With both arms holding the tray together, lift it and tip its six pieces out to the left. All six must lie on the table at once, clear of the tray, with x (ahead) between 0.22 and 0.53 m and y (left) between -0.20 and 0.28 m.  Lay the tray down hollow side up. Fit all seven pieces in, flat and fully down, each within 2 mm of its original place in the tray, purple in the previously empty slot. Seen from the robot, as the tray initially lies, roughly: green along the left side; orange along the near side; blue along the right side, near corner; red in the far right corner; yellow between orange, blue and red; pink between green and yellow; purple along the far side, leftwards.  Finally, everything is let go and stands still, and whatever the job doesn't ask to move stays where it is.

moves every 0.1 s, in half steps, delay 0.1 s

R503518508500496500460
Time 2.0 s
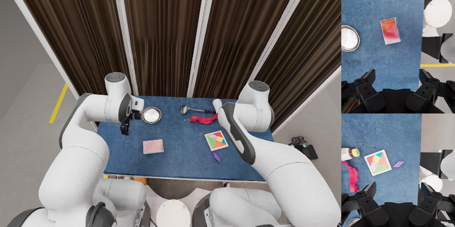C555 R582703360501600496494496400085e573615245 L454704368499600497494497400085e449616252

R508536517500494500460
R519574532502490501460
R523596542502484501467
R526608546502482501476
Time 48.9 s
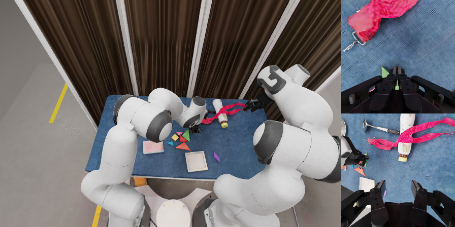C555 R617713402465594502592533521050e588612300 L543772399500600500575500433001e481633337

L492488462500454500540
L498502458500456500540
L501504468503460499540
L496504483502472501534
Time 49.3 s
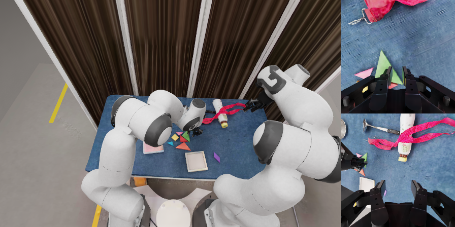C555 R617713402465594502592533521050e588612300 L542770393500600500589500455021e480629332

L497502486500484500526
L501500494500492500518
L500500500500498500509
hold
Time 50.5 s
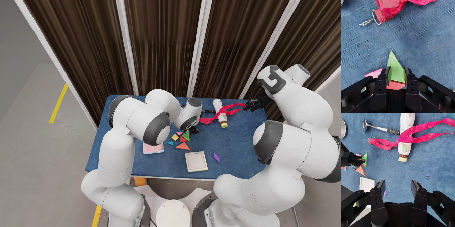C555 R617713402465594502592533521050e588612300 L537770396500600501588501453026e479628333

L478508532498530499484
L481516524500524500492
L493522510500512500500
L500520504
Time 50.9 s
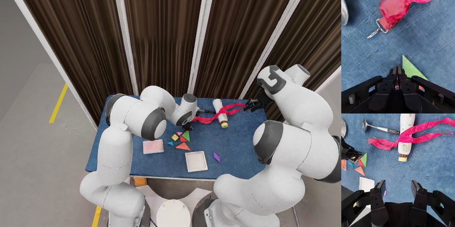C555 R617713402465594502592533521050e588612300 L531772403500600500575500433001e476631337

L502516501
L501514503
L501508503
L501504503
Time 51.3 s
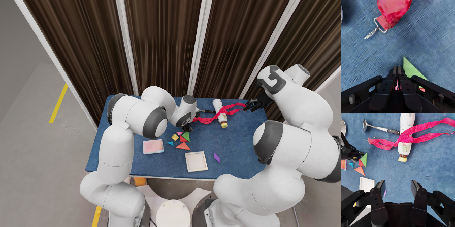C555 R617713402465594502592533521050e588612300 L531775403500600500574500433001e476632339

L506500501
L512500498
L524500495
L532502492
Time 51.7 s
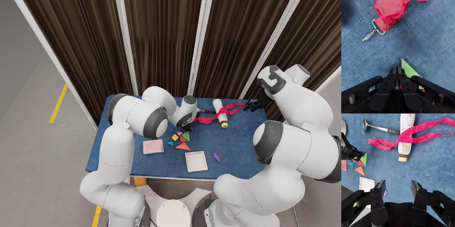C555 R617713402465594502592533521050e588612300 L532775403500600500574500433001e477633339

L537502490
L537502490
L529502493
L523502497
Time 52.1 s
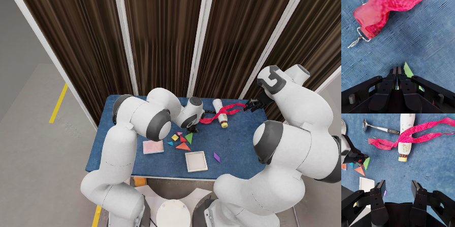C555 R617713402465594502592533521050e588612300 L540775400500600500574500433001e480634338

L507490499500498500499
L494476498500494500499
L489478480500472500540
L490488461500454500540
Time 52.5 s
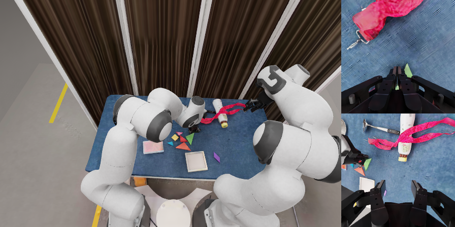C555 R617713402465594502592533521050e588612300 L541772400500600500578500438003e481633337

L496502457500456500540
L499502467500460500540
L497500481500472500534
L497500486500482500526
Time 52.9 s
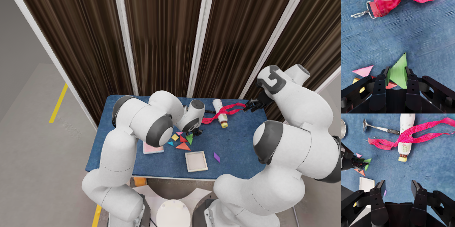C555 R617713402465594502592533521050e588612300 L540772393500600500593500463029e481630332

L499500493501492498518
L498500499503500499509
hold
hold
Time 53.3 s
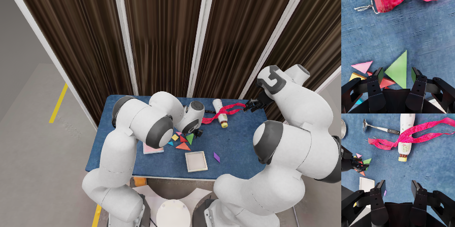C555 R617713402465594502592533521050e588612300 L540772391500600500595500470055e482629331

hold
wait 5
L496502500499498502500
L492502503
L494506504
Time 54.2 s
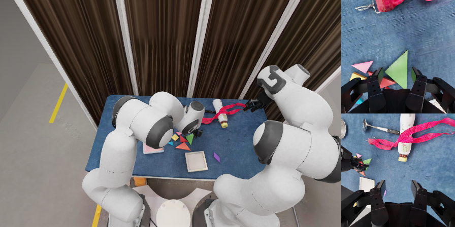C555 R617713402465594502592533521050e588612300 L540772391500600501596500470055e482629331

L499508502
L502514501
L502516501
L501516503
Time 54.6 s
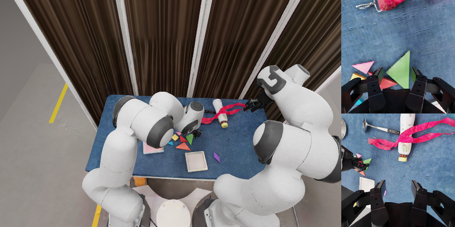C555 R617713402465594502592533521050e588612300 L539774391500600500596501471055e482629332

L501512503
L502506501
hold
hold
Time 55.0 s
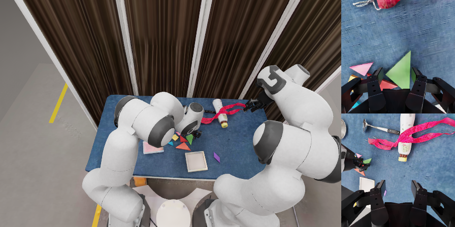C555 R617713402465594502592533521050e588612300 L539776391500600500596500471055e483631333

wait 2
L502500501498500499460
L500500500498500499460
L500500500498500499460
L500500500500500500460
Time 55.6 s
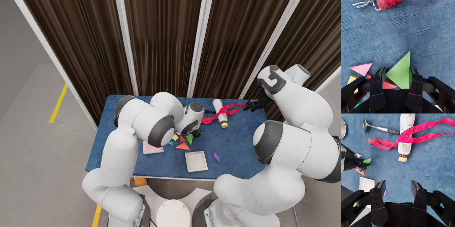C555 R617713402465594502592533521050e588612300 L539775391500600500596500471045e483631333

L501500498500500500460
L501500498500500500460
L501478498
L501456498500502500490
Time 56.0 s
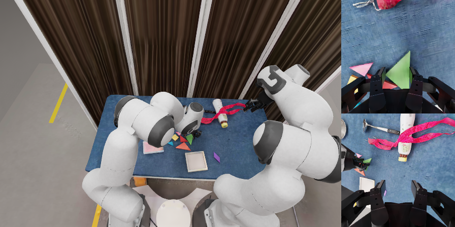C555 R617713402465594502592533521050e588612300 L539775391500600500596500471045e482630332

L499436482500530500490
L497434466500558500490
L498464454500572500490
L498486454500580500490
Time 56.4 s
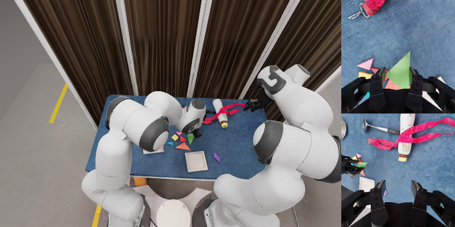C555 R617713402465594502592533521050e588612300 L540764386500600500582500443045e478624327

L501502452500582500490
L499498456501584498490
L500494454500582500490
L500496454500582500490
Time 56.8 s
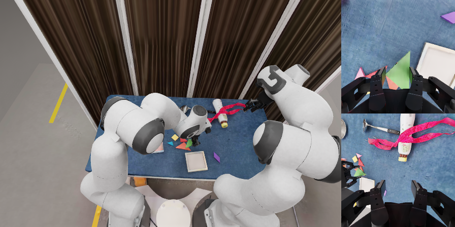C555 R617713402465594502592533521050e588612300 L540764377500600500538500408045e475621324

L500498454500584500490
L500498454501582498490
L499496456501582498490
L500496454501584498490
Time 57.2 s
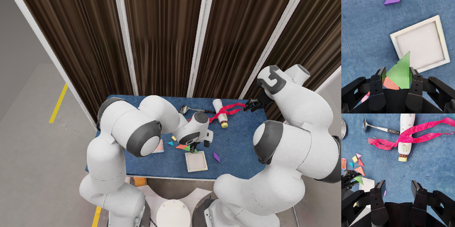C555 R617713402465594502592533521050e588612300 L541764366500600499467499406045e473619321

L500498454502582501490
L500498454502582501490
L500500454500582500490
L499502456501582498490
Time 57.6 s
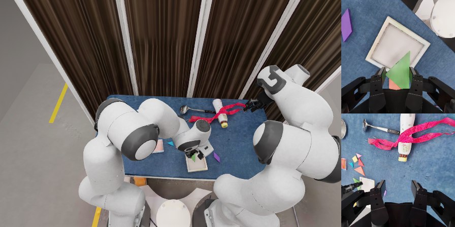C555 R617713402465594502592533521050e588612300 L542764355499600500417499445045e472618319

L497520466501566498490
L499538471500550500490
L500542489500526500490
L502538501
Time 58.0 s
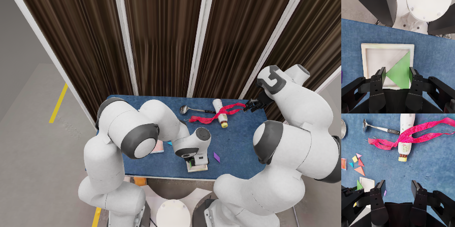C555 R617713402465594502592533521050e588612300 L542769347500600499401499487045e472619321

L499516506
hold
L501496503
L498496504
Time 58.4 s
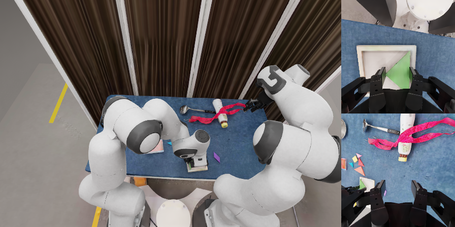C555 R617713402465594502592533521050e588612300 L542772348500600499401500488045e474621325

hold
hold
hold
hold
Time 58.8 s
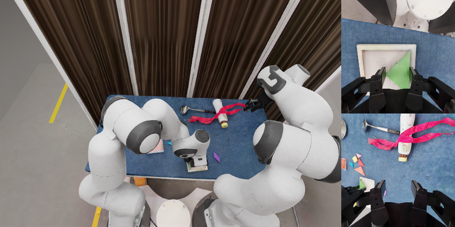C555 R617713402465594502592533521050e588612300 L542772348500600500401500488045e474621324

hold
L500502500
L500504500500502500490
L500506500
L503506499
L503508499
L504508500
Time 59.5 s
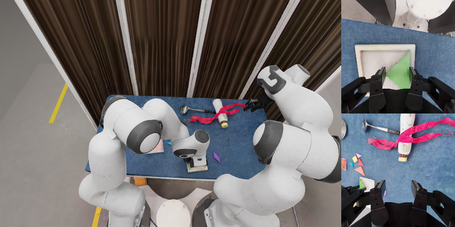C555 R617713402465594502592533521050e588612300 L541773348500600500401500489045e474621325

L504512502
L504512502
L502508501
L503508499
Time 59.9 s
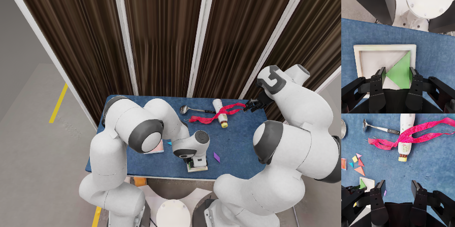C555 R617713402465594502592533521050e588612300 L541774348499600500401499489045e475622326

L503508499
L503506499
L502506501
L502506501
L503506499
L503506499
L503506499
L502506501
L502506501
L503506499
L503506499
L503502499
L502496501
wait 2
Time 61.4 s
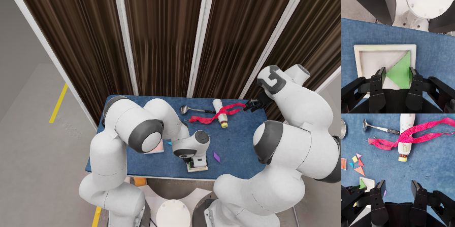C555 R617713402465594502592533521050e588612300 L542774348500600500401500488045e475622326

L499500497
hold
L498500499
L496500498
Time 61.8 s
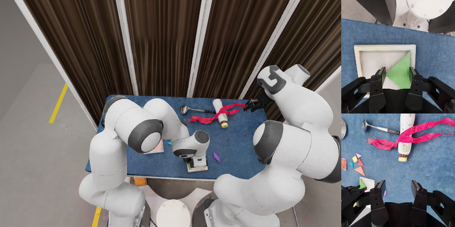C555 R617713402465594502592533521050e588612300 L541774348500600500401500489045e474622325

hold
hold
hold
hold
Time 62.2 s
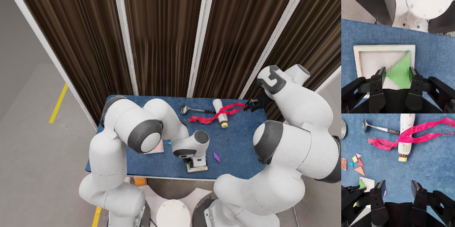C555 R617713402465594502592533521050e588612300 L541774348500600500401500489045e474622325

L500500500500500500514
L500500500500500500509
L500500500500500500509
hold
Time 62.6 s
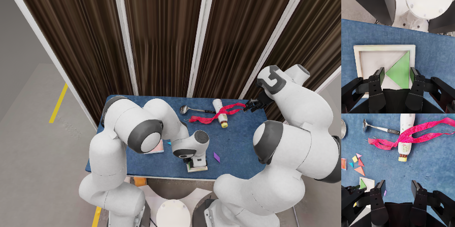C555 R617713402465594502592533521050e588612300 L541774348500600500401500489050e474622325

hold
hold
L500478500
L500456500500498500500
L493444512502464501486
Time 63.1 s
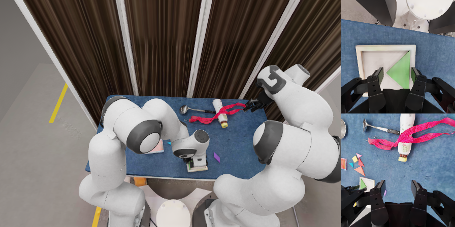C555 R617713402465594502592533521050e588612300 L541771348500600500401500488054e473621324

L489450521500434500486
L489476526500422500489
L488494528497416501500
L490502528499416502500
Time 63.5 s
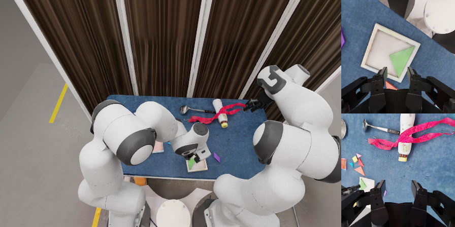C555 R617713402465594502592533521050e588612300 L539763352501600500414501448040e470616315

L491500531500416500500
L491500531502414501500
L490500528500414500500
L492500529500414500500
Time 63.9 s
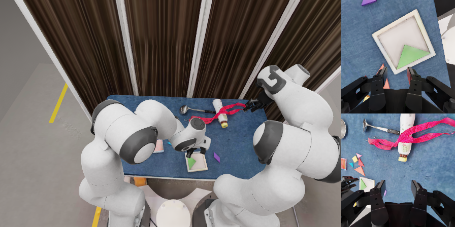C555 R617713402465594502592533521050e588612300 L537763359500600500465500406040e470616316

L491500531499414502500
L491502531499414502500
L491502531499414502500
L489502530500414500500
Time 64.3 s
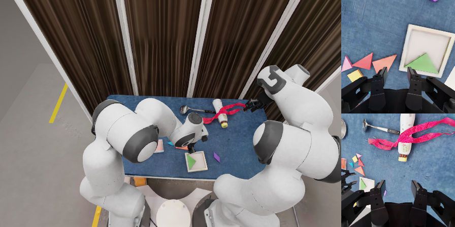C555 R617713402465594502592533521050e588612300 L534763366500600500539500408040e471617317

L490502528500416500500
L492502529499416502500
L494502530499414502500
L493502532499414502500
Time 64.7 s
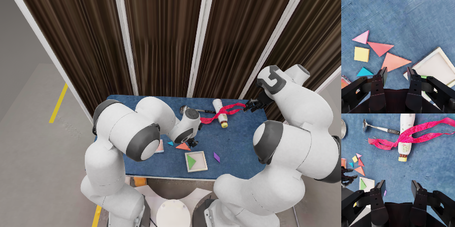C555 R617713402465594502592533521050e588612300 L531763372501600500583499445040e472617317

L491502531502414501500
L489502530501414503500
L491502531499416502500
L491504531500416500500
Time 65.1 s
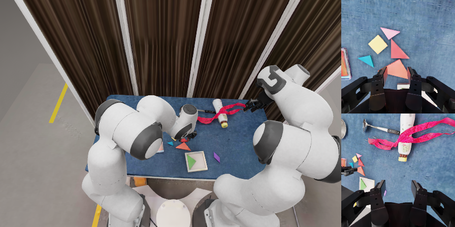C555 R617713402465594502592533521050e588612300 L529763379500600500598500518040e474618319

L491506531500414500500
L494522524499430502500
L498536521499446502500
L499542513500470500500
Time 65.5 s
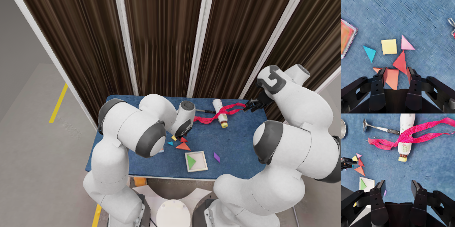C555 R617713402465594502592533521050e588612300 L527765385500600500572500569040e476620321

L500536504502492501500
L502516501
L502504501
hold
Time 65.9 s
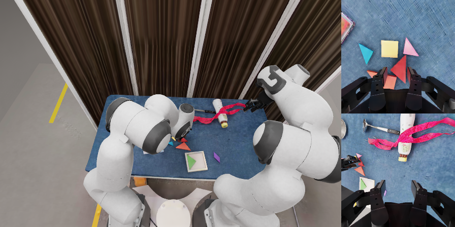C555 R617713402465594502592533521050e588612300 L527771386500600500566500575040e479623325

hold
hold
hold
L500506500
L502512501
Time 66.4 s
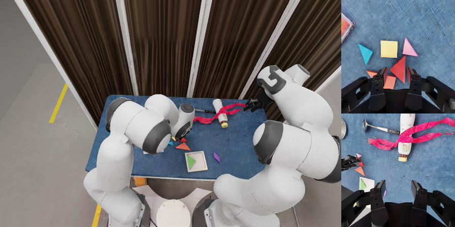C555 R617713402465594502592533521050e588612300 L527771386500600500566500575040e480624325

L502518501
L503520503
L501514503
L501510503
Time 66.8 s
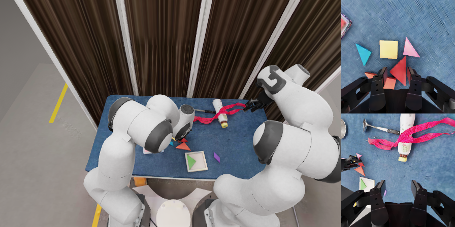C555 R617713402465594502592533521050e588612300 L527774386499600500566500575040e481625326

L502506501
L502504501
hold
hold
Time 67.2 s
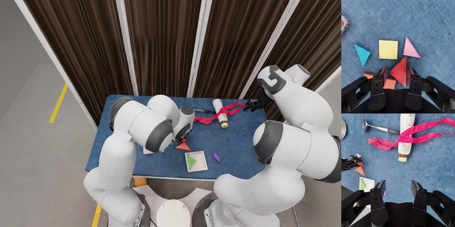C555 R617713402465594502592533521050e588612300 L527775386499600500566500575040e481626327

hold
L500502500500500500460
L500500500500500500460
L500498500500500500463
L500500500500500500469
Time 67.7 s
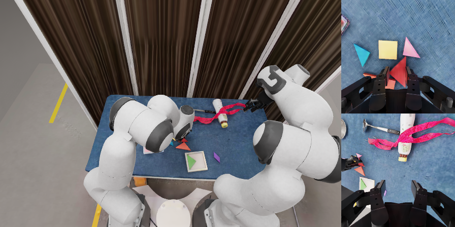C555 R617713402465594502592533521050e588612300 L527775386500600500566500575031e481625326

L498500499500500500469
L498500499500500500469
L500478500
L501456498500502500490
L509438489500532500490
L516438478498560499490
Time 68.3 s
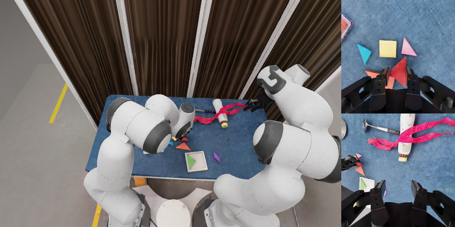C555 R617713402465594502592533521050e588612300 L527771387500600500567500575031e480624325

L524468473498572499490
L524490473497580501490
L527504472500584500490
L528502475498584499490
